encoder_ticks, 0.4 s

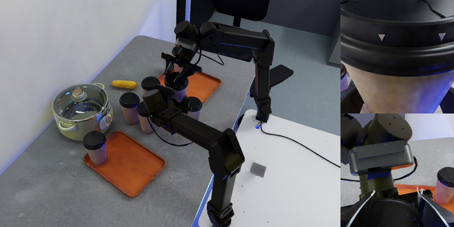R joints 32 100 114 -48 -45 -25, 333 27 369, 13 91 -39, 99 -16 -3, 44. L joints -22 90 73 -13 57 28, 321 3 271, 7 -96 -27, -100 -7 -1, 71. Camera -51 839 1111, 30 -63 -72, -90 -43 0
2408,3184,3346,1508,1539,1762,44,1795,3072,2884,1899,2702,2367,71

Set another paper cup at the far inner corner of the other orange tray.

2370,3136,3352,1473,1533,1769,84,1824,3079,2863,1896,2620,2349,30
